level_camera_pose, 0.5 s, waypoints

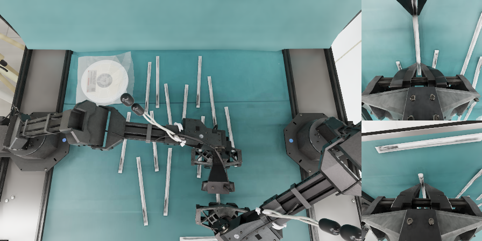R 116 761 -52, 3 97 22, -100 2 5, 7. L 113 771 79, 6 98 -20, -100 7 3, 7. Camera 796, 0 96 29, 100 1 0
R529690237503597522400502505007 L528693270506598480400507503007

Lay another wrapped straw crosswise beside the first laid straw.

R528689236501598521400500504005 L529688269509597479401509503005
